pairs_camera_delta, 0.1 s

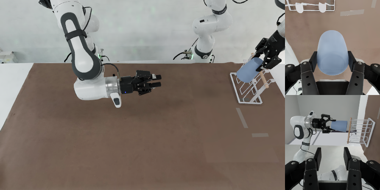R 68 -60 786, 99 -13 4, 5 59 81, 44. L 515 -137 836, -21 57 80, -3 81 -59, 65. Camera 891, 1 -59 -80

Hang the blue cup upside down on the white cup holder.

R: rotation rx=+0.1 ry=+0.1 rz=+0.0 grip=+1 | L: position x=+30 y=-11 z=+19 rotation rx=-0.5 ry=+7.3 rz=-6.1 grip=-40
